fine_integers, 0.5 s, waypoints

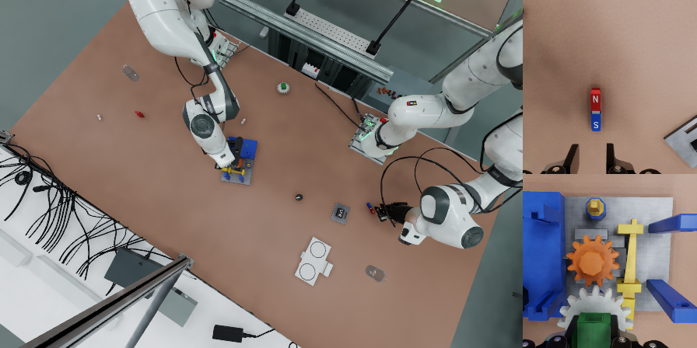R 477 -74 101, 1 0 -100, 93 36 1, 29. L 306 652 84, -14 -21 -97, 82 -57 0, 27. Camera 594 201 971, -16 -10 -98, -51 86 -1
47715,-7377,10051,17785,25840,118,2896,30604,65190,8412,26559,13964,-3443,2683

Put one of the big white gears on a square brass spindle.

47509,-7682,9781,17910,25819,104,4,30608,65185,8413,26559,13964,-3436,2685
